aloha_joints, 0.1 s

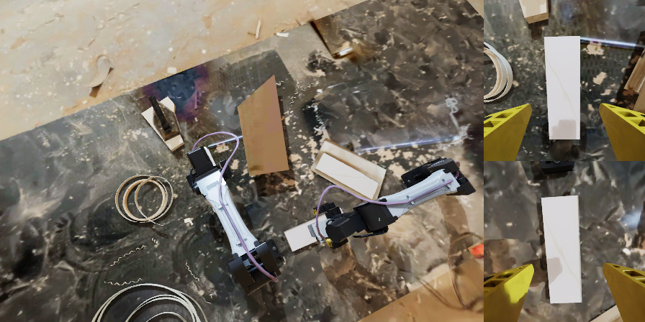R joints 91 130 114 -55 2 5, 0 122 93, 3 33 -94, 100 -8 1, 94. L joints 4 88 70 -53 1 3, 341 423 147, 33 1 -94, 2 -100 0, 94. Camera 114 395 1023, 25 -11 -96, -42 -91 0
[0.071, 1.536, 1.222, -0.917, 0.013, 0.056, 0.99, 1.583, 2.272, 1.996, -0.953, 0.039, 0.082, 0.99]

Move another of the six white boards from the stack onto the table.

[0.086, 1.569, 1.202, -0.885, 0.019, 0.064, 1.00, 1.596, 2.302, 2.012, -0.965, 0.032, 0.071, 1.00]
